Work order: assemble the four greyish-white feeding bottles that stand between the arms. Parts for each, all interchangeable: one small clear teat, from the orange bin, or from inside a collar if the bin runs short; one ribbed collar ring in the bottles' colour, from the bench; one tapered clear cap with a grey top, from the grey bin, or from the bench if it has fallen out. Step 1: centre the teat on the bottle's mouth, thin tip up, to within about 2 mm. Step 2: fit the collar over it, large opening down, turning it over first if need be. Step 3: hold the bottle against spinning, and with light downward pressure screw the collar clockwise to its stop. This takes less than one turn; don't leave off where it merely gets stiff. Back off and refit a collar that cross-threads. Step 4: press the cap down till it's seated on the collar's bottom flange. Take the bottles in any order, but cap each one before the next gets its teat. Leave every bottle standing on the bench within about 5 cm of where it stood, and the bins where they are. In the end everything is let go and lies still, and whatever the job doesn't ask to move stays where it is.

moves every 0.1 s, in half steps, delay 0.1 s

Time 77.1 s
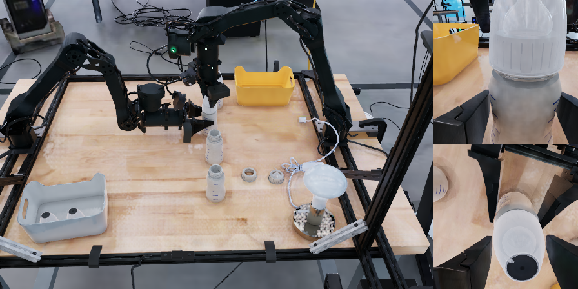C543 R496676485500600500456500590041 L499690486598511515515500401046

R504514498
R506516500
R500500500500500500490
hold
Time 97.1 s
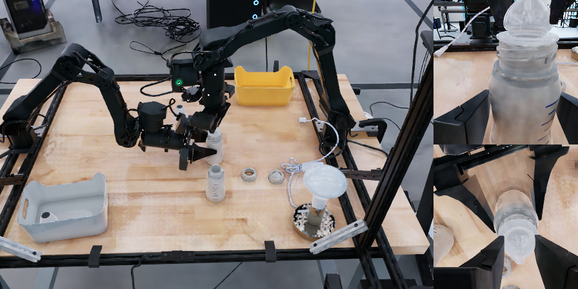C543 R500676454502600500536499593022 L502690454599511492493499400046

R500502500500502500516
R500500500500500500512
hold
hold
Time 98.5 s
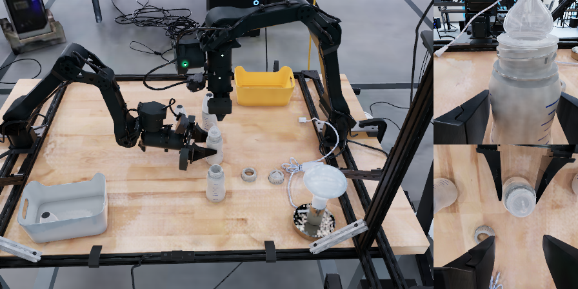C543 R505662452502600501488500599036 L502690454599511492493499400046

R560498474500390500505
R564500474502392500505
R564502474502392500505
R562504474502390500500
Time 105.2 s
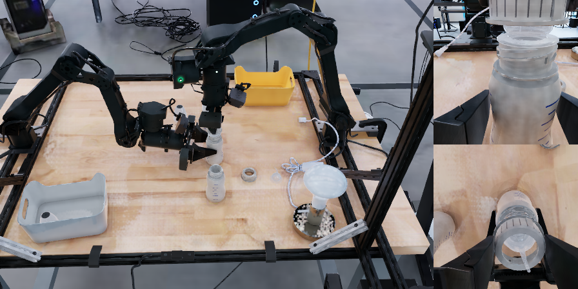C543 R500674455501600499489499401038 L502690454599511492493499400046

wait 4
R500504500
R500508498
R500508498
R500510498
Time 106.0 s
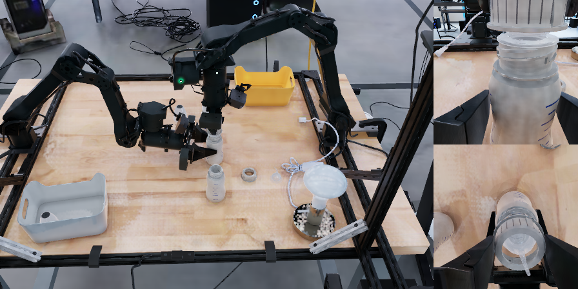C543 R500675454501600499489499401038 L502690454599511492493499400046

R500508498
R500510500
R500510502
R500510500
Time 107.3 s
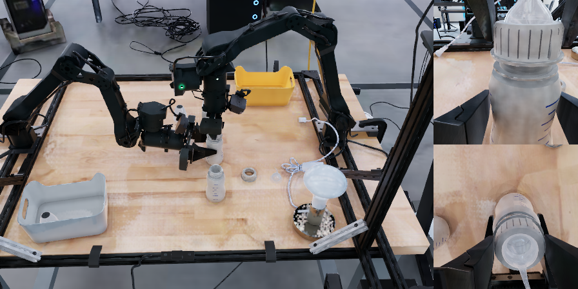C543 R500679454501600499489500401038 L502690454599511492493499400046

hold
hold
R500500500500528500490
R500502500498558500490
R502502500498588500490
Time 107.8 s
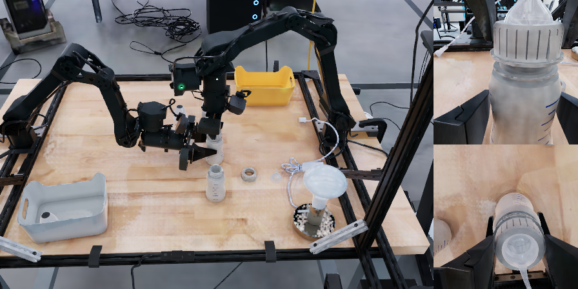C543 R500679454501600500477500403038 L502690454599511492493499400046

R502502500498602500490
R500502500498608500490
R502502500498608500490
R500500500498608500490
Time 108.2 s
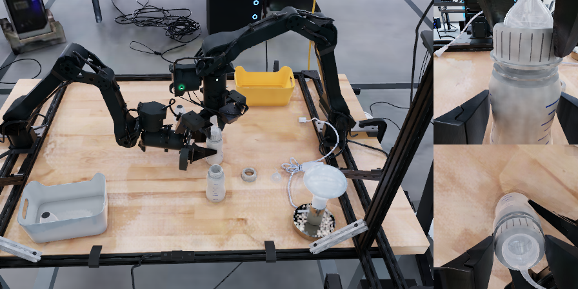C543 R500679454500600500415500448038 L502690454599511492493499400046

R500502500498610498490
R500500500498610500490
R500504500498608500490
R500504502498608500490
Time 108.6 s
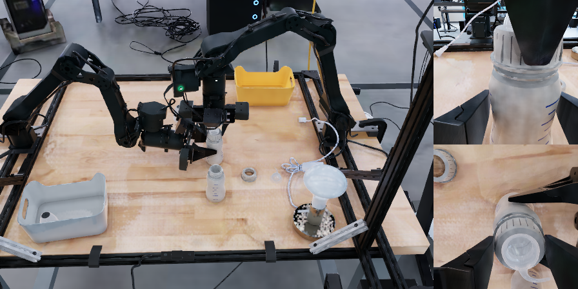C543 R500679454500600500401500512038 L502690454599511492492499400046

R502506502498608500490
R502504500498608500490
R500502500498610500490
R500502500498592498490
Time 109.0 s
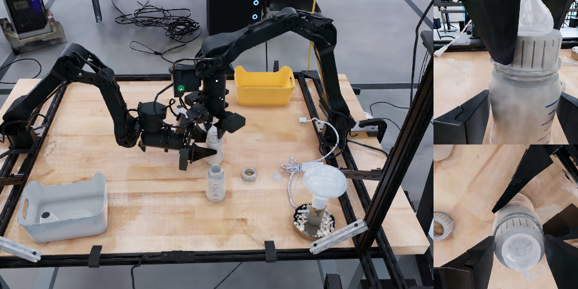C543 R500680454500600500444500583038 L502690454599511492492499400046

R500502500498576498490
R500500500498568500490
R500500500500568500490
R502502500500570500490
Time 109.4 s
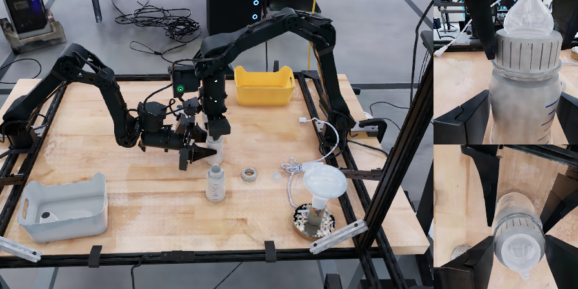C543 R500680454501600500485500599038 L502690454599511492492499400046

R500502500498570500490
R500500500500500500490
R500500500500500500490
hold
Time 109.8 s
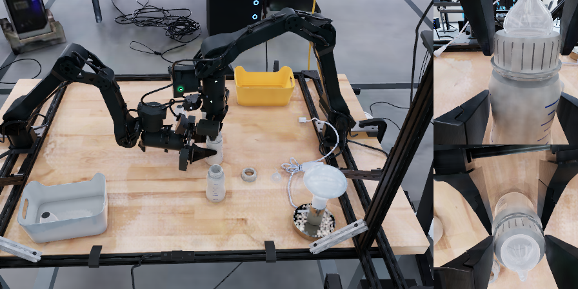C543 R500680453501600500506500600038 L502690454599511492492499400046

R500500500500514500490
hold
hold
R500500500500500500514
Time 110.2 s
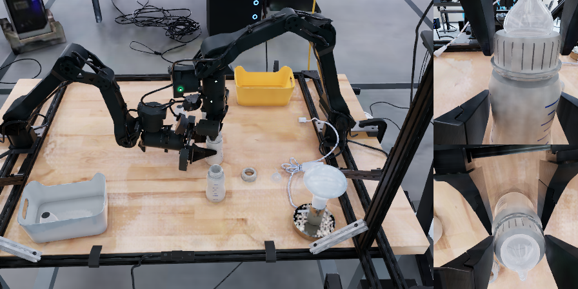C543 R500680453501600500516500599038 L502690454599511492492499400046

R500500500500500500513
R500500500500500500511
hold
hold
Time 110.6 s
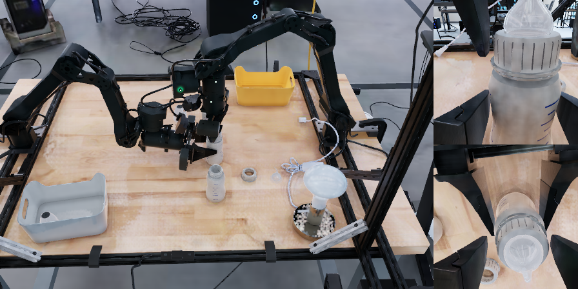C543 R500680453501600500516500599049 L502690454599511492493499400046

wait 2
R500470500
R500438500
R500420500500504500500
R500420502500506502500
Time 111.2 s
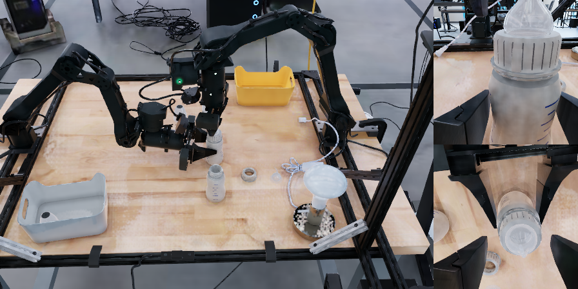C543 R500673453501600500516500599049 L502690454599511492493499400046

R487444521500516504500
R481468537500522502500
R461486577498536502500
R447494602498546504500
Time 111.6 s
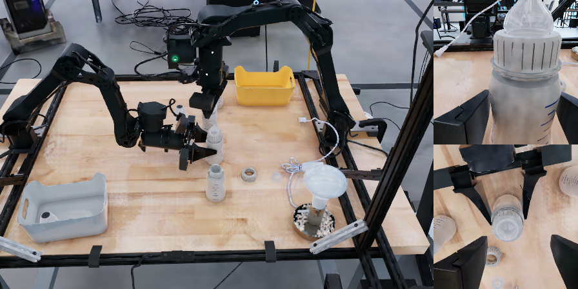C543 R497663459499600500528500596049 L502690454599511492493499400046

R438502617498552506500
R438506617498552506500
R441532608498552506500
R447556602498554506500
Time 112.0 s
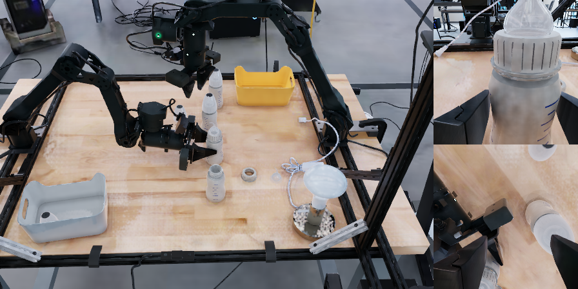C543 R483665484495600501563503578049 L502690454599511492493499400046

R456584583498552506500
R461598573496550506500
R472584552498536504500
R481562537498526502500
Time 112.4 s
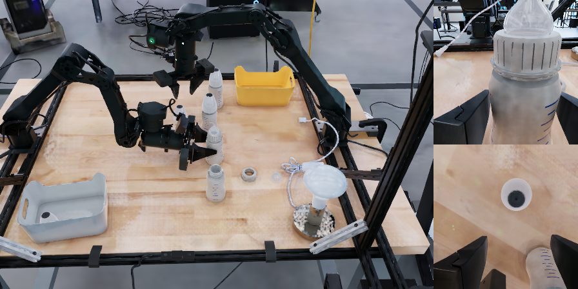C543 R476681498492600502583506555049 L502690454599511492493499400046

R489528517500512502500
R496508504
hold
hold
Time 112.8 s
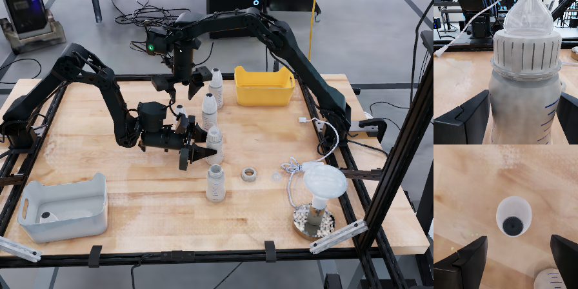C543 R474686501492600502587506548049 L502690454599511492493499400046

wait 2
R492520505497502492500
R484538505495502484500
R488550505495500484500
R496552502495500488500
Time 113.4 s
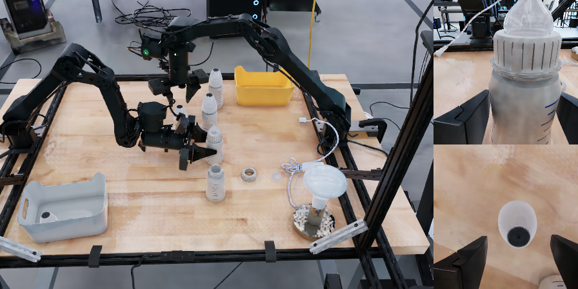C543 R472691502498600500588502548049 L502690454599511492493499400046

R498544500
R498530500
R498514500
R500504500
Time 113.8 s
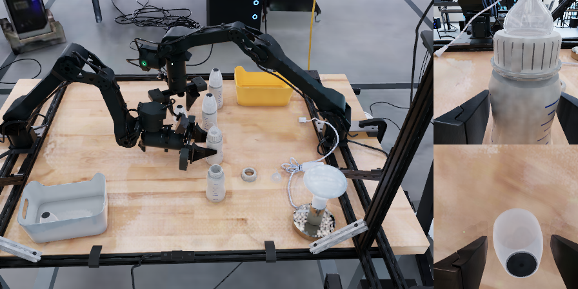C543 R472699502502600499588499548049 L502690454599511492493499400046

hold
hold
hold
R500500500500500500460
R500500500500500502460
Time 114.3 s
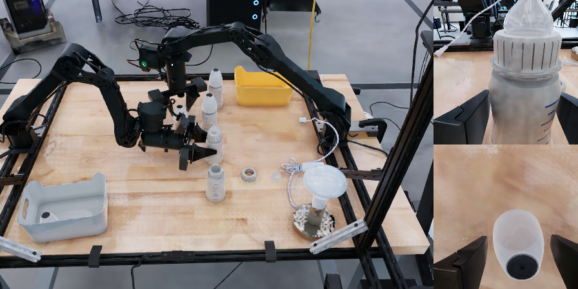C543 R472699502502600499588499548045 L502690454599511492493499400046

R500500500500500500460
R500500500500500500460
R500500500500500500460
R502480500500500502490
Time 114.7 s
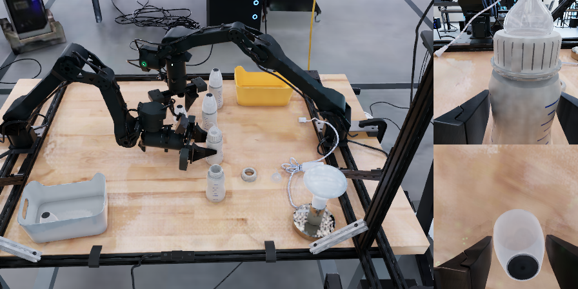C543 R472699502502600499588499548041 L502690454599511492493499400046

R500456500
R498466502
R500486500
hold
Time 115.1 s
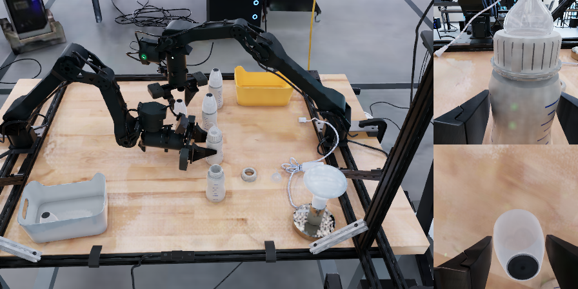C543 R472693502501600499588500548041 L502690454599511492493499400046

hold
hold
hold
R498470500503496508490
R498440500505490514490
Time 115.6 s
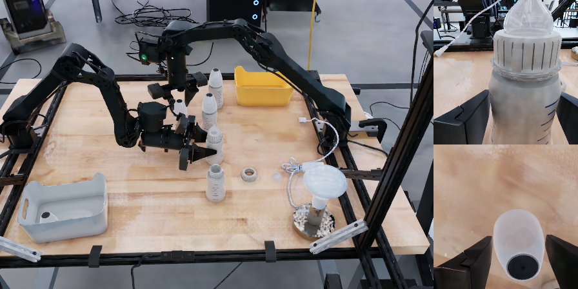C543 R472693502500600499588500548041 L502690454599511492493499400046

R498402500507482520490
R498378498510478525490
R508376495512476525490
R518382493511476521490
